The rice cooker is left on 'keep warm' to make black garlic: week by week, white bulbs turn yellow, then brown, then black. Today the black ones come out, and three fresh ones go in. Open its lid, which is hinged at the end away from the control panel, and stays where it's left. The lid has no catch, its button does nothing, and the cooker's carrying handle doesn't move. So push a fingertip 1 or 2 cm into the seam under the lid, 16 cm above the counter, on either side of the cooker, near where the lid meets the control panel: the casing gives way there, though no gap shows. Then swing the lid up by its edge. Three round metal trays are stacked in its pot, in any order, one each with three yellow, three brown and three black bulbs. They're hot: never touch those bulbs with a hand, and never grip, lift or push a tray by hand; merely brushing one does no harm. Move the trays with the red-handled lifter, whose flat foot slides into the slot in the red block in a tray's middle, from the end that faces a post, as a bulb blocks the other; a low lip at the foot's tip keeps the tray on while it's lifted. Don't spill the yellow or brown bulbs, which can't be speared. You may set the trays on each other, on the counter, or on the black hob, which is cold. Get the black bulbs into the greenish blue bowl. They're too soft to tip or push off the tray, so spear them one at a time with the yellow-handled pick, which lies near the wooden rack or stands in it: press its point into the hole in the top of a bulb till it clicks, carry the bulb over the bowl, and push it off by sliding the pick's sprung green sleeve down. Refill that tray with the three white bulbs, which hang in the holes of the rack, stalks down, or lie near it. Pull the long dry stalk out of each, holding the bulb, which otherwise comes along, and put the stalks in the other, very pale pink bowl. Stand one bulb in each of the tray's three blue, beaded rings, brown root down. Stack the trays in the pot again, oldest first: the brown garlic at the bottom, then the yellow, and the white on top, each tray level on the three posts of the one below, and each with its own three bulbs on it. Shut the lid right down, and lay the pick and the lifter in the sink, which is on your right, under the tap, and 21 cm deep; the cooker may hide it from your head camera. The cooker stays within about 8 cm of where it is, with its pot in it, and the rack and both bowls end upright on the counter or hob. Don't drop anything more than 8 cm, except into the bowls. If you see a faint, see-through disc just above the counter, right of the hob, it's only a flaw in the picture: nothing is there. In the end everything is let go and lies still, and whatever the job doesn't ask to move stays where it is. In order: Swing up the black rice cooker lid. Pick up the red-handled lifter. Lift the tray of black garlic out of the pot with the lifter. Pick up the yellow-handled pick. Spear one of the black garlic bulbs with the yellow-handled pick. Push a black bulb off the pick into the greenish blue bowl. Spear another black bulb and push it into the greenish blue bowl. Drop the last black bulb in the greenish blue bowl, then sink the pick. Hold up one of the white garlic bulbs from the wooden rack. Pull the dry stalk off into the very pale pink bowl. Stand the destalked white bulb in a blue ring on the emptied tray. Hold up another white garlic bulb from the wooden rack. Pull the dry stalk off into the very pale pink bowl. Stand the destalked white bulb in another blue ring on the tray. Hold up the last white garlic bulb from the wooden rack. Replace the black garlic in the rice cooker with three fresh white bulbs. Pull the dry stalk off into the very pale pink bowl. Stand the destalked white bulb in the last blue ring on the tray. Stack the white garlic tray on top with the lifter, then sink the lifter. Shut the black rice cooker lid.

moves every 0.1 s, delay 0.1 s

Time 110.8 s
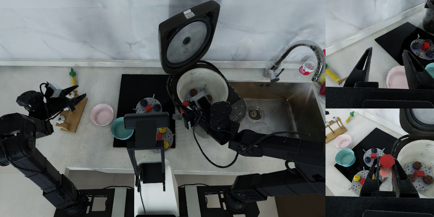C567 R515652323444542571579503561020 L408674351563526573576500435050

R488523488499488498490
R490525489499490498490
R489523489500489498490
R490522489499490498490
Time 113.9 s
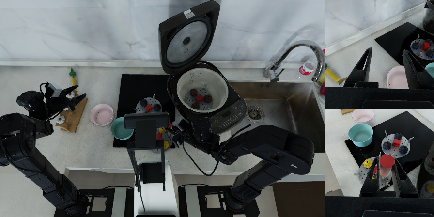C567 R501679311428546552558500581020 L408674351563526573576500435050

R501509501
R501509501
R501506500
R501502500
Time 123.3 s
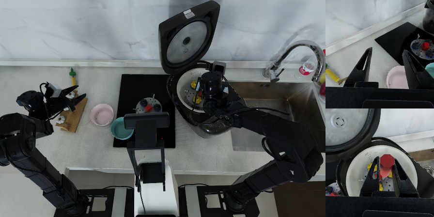C567 R544653354517546587598502480020 L408674351563526573576500435050

R500514499
R500511500
R499510500
R499511500
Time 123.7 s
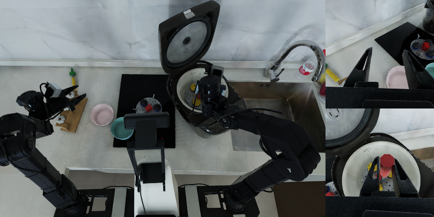C567 R544658354517547587598501480020 L408674351563526573576500435050

R499511500
R500510500
R499510500
R499510499
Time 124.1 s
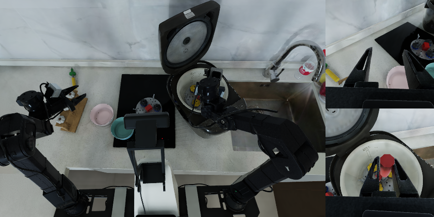C567 R544660354517546587598502479020 L408674351563526573576500435050

R499509499
R499507499
R499507499
R499507499
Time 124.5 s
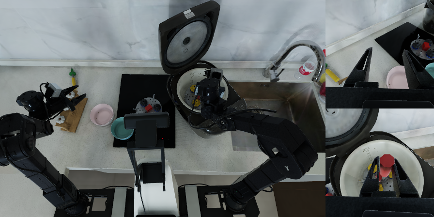C567 R544661354518545587598502479020 L408674351563526573576500435050

R499507499
R500505499
R500503499
hold
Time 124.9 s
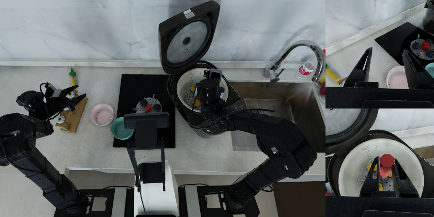C567 R544662354518546587598501479020 L408674351563526573576500435050

hold
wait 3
R503500493 L493508509496494501490
R506500487 L486516518492489502490
R508500482 L483520523490487502494
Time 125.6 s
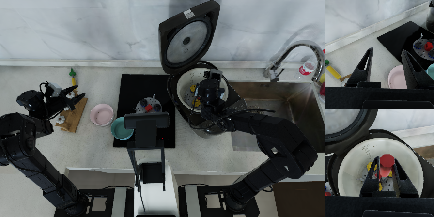C567 R545662353518546587598501479020 L406676353559529576579499439044

R508499482500500501490 L483521523489486502500
R505499487 L483520522489486502500
R503498492 L484520522489486502500
R501493496 L483520523490486502500
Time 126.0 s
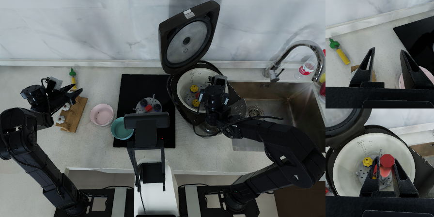C567 R548662347518547586598500480020 L398684361541543581590493458041

R500487498 L483520523490487502500
R498473501 L483520522490487502500
R496462502 L484519522490487502500
R497469502502500502490 L492512515494492501500
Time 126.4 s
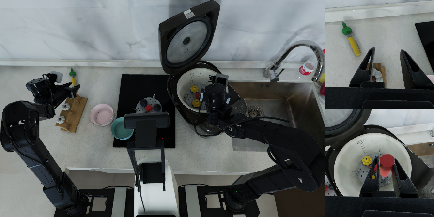C567 R548658346518548586598498480020 L390692369522556580597492479041

R486475505503497503490 L494510513495494501500
R475479508502494502490 L491512513494492501500
R468476511502492503490 L489514515493491501500
R466481511501492503490 L489514516493491502500
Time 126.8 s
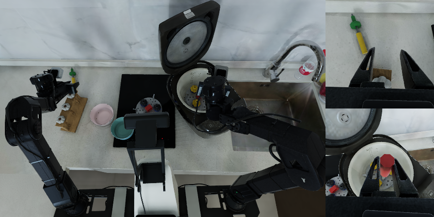C567 R542648348513547587599502485020 L385697374512563577599492491041

R464484511501493503490 L489513516494491502500
R462486510501492503490 L490513516494491501500
R475491506501495502490 L495509510496495501500
R475494506501496502490 L495509510496495501500
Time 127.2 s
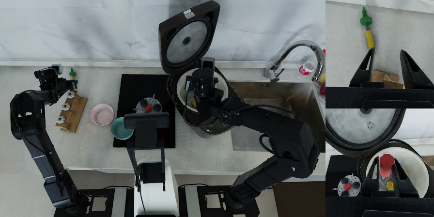C567 R529643352503547588600504494020 L380702379501570572600494505041

R468496507500494502490 L491511513494492501500
R460497508500492503490 L489514516493491501500
R474498505500495502490 L494509511496495501500
R475499505500496502490 L495508511496495501500
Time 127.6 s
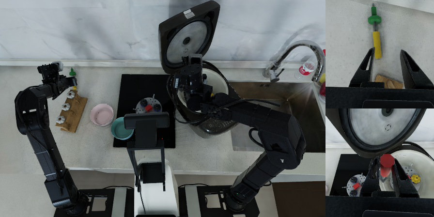C567 R518642354496547588600506502020 L376706384493575566599496515041

R469500507500495502490 L491511512494492501500
R461502509500493503490 L489513516494491502500
R474503505500495502490 L494510510496495501500
R477505507500496501490 L500504505
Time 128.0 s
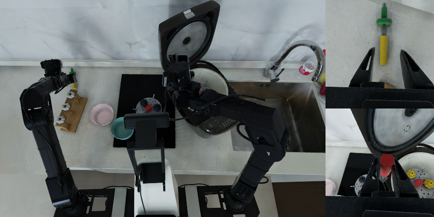C567 R507644356488547587599508509020 L372710387484579559597500526041

R472506511500495501490 L502500502
R465510514500494501490 L502499502
R477508508500497500490 L502499501
R481510511500497500490
